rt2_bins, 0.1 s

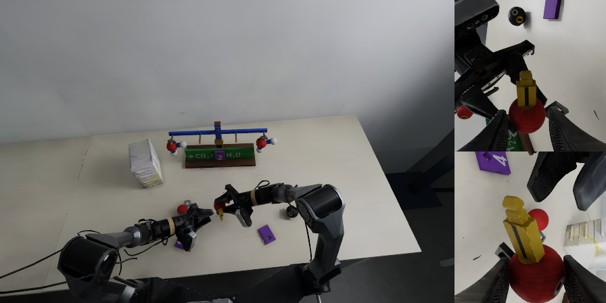R 263 -7 104, 7 89 -45, 42 38 82, 45. L 216 41 131, 30 -87 -40, -29 32 -90, 35. Camera -87 -25 983, 56 -3 -83, -9 -100 -3

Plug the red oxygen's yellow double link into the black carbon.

0 128 128 128 128 128 128 255 129 127 128 128 128 128 169
